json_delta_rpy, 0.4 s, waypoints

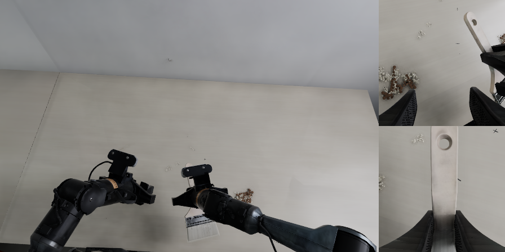R 210 15 116, 33 21 -92, 24 -96 -13, 21. L 200 167 219, 30 -38 -87, -34 -90 28, 54. Camera 35 43 910, 46 -1 -89, 3 -100 2

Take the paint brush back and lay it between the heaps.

{"right": {"position": {"x": -2.9, "y": 6.5, "z": -84.5}, "rotation": {"roll": -8.8, "pitch": 5.0, "yaw": -16.0}, "grip": 0.00}, "left": {"position": {"x": 21.9, "y": 68.8, "z": 27.0}, "rotation": {"roll": 9.9, "pitch": -17.9, "yaw": 9.4}, "grip": 0.55}}
